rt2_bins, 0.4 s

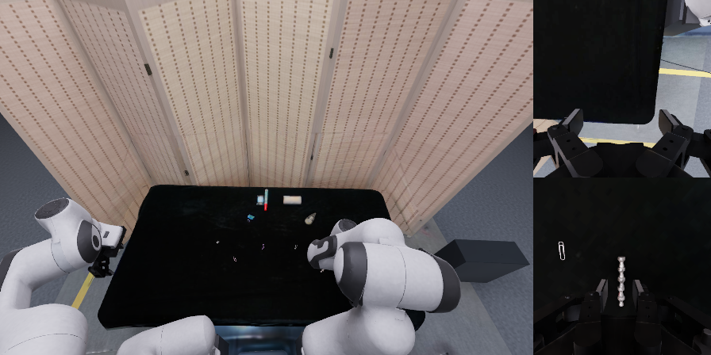R 329 -325 65, 0 0 -100, -77 -63 0, 30. L 255 495 339, 0 3 -100, -100 0 0, 85. Camera -70 -21 1140, 65 -2 -76, -3 -100 0

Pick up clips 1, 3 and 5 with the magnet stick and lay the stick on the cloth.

0 128 128 128 128 128 128 166 128 128 128 128 128 128 0
